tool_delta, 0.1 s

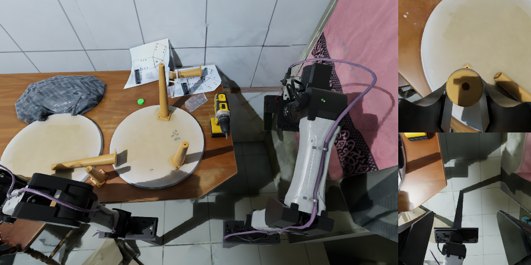R 263 569 363, 1 86 50, 100 1 -3, 87. L -651 761 246, -61 42 67, 67 -18 72, 32. Camera 891, 1 86 51, 100 -1 0

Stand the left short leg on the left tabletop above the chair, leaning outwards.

R500500500 L496498503499501501468
